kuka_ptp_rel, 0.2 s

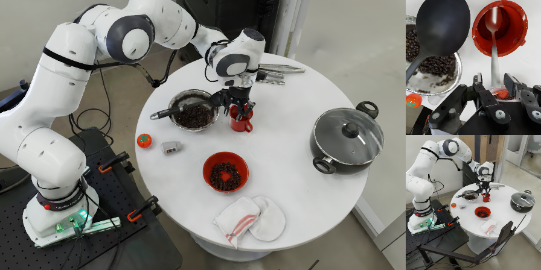R joints 24 49 -24 -95 18 126 147, 616 12 128, -22 -8 -97, 43 -90 -3, 42. Camera 48 -615 1272, 32 45 -83, 82 -57 0

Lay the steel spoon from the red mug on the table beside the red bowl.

PTP_REL {A1 -0.13, A2 0.82, A3 0.14, A4 0.45, A5 0.34, A6 0.45, A7 -0.24}
GRIP(41.9)
